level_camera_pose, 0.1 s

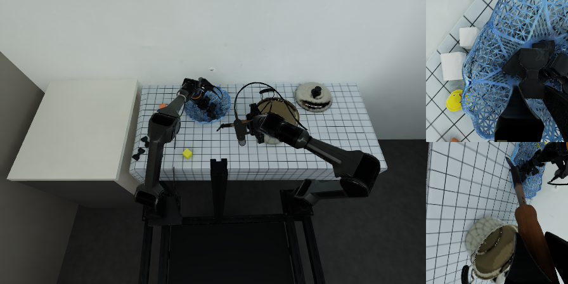R 129 733 457, -18 81 56, -23 -59 78, 30. L -85 947 715, 13 94 30, 69 14 -71, 33. Camera 1008, -2 89 46, 100 2 0
R532683364482581556477441578030 L479737429513594530569514429033

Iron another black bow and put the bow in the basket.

R532683364482581556477441578000 L480740429513594530567514427000
